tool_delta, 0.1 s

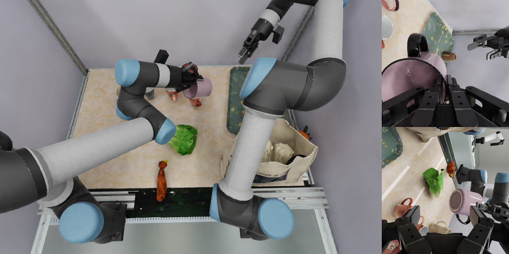R 202 599 606, -58 50 -64, -29 -87 -41, 74. L 22 587 486, 74 56 37, 50 -83 25, 6. Camera 909, -1 90 44, 100 1 0

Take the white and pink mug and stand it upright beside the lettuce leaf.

R512483494515507497501 L510480499516501500494
